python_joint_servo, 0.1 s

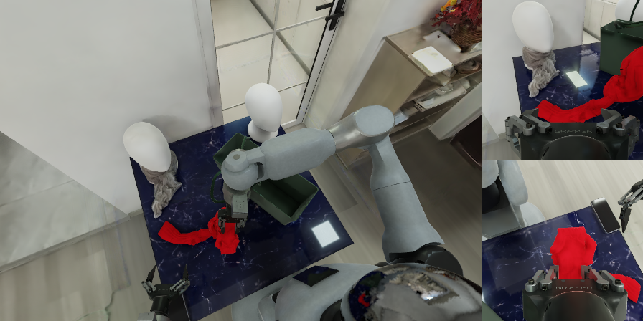R joints -147 -78 113 97 31 -11 -71, 299 133 262, -28 28 -92, 42 90 15, 36. L joints 139 -61 -85 -134 -42 24 33, 300 351 203, 77 -32 -56, -38 -92 0, 102. Camera 136 164 1109, 42 -19 -89, -42 -91 0
right.servo_j([-2.572, -1.365, 1.978, 1.694, 0.537, -0.190, -1.232])
right.gripper.move(0.036)
left.servo_j([2.434, -1.064, -1.477, -2.342, -0.729, 0.411, 0.572])
left.gripper.move(0.102)

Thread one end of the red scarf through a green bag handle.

right.servo_j([-2.556, -1.319, 2.022, 1.684, 0.611, -0.242, -1.250])
right.gripper.move(0.000)
left.servo_j([2.450, -1.033, -1.526, -2.320, -0.773, 0.398, 0.607])
